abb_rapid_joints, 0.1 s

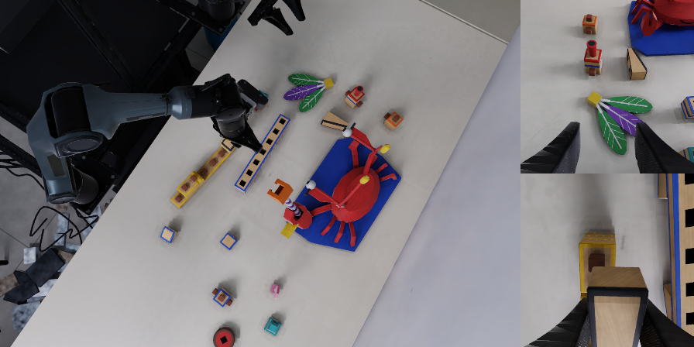R joints 53 115 -86 2 66 -31, 249 5 102, 1 0 -100, 99 -14 1, 31. L joints -6 38 -26 -5 31 5, 232 279 203, 77 -7 -63, -10 -99 -1, 41. Camera 453 -195 964, -12 18 -98, 84 55 0
T_ROB_R: MoveAbsJ [53.5,115.4,-86.1,1.6,65.5,-31.1], vmax, fine, tool0;
T_ROB_R: g_MoveTo 31.0;
T_ROB_L: MoveAbsJ [-5.7,37.9,-25.7,-4.8,30.6,5.3], vmax, fine, tool0;
T_ROB_L: g_MoveTo 41.1;

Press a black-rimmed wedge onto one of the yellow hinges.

T_ROB_R: MoveAbsJ [54.3,115.9,-87.5,2.0,66.8,-30.7], vmax, fine, tool0;
T_ROB_R: g_MoveTo 0.0;
T_ROB_L: g_MoveTo 42.1;
